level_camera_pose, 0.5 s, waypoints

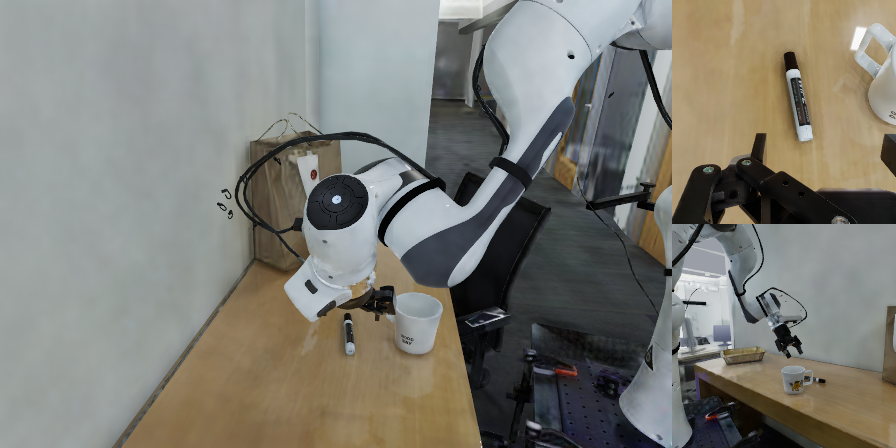R 34 420 645, 9 80 60, 99 0 -15, 89. Camera 529, 1 36 93, 100 -2 0
R509605411509580560599500485089

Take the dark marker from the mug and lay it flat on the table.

done
